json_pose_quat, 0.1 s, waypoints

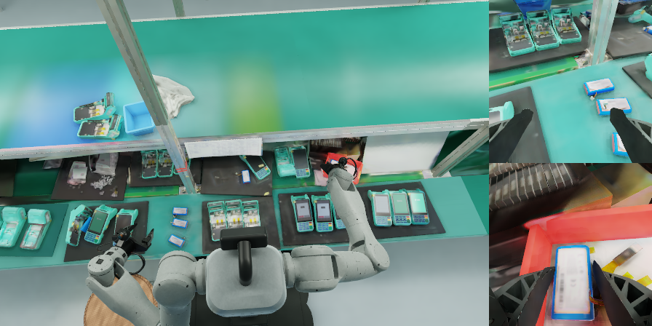R 527 -466 46, 68 -22 -70, -45 -88 -16, 44. L 251 412 131, 76 -30 -58, -35 -94 2, 82. Camera -132 -7 1327, 48 -2 -88, -7 -100 -2
{"right": {"position": [0.527, -0.466, 0.046], "rotation": [0.018, 0.890, -0.243, 0.385], "gripper": 0.044}, "left": {"position": [0.251, 0.412, 0.131], "rotation": [0.089, 0.875, -0.155, 0.450], "gripper": 0.082}}

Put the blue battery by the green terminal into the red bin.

{"right": {"position": [0.527, -0.460, 0.071], "rotation": [0.015, 0.892, -0.235, 0.385], "gripper": 0.045}}
